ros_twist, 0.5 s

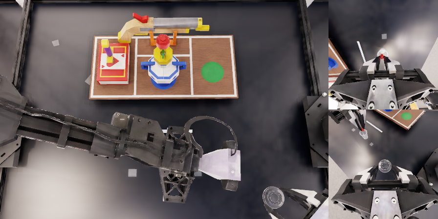R -166 -246 83, 52 49 -70, 67 -74 -1, 46. L -90 -23 60, 0 2 -100, -100 6 1, 10. Camera -131 -2 693, 27 1 -96, 0 -100 -1

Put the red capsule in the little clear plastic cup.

right_twist: {linear: {x: 0.000, y: 0.000, z: 0.000}, angular: {x: 0.00, y: 0.00, z: 0.00}}
right_gripper: {position: 0.042}
left_twist: {linear: {x: -0.001, y: -0.001, z: -0.009}, angular: {x: 0.00, y: 0.00, z: 0.00}}
left_gripper: {position: 0.008}
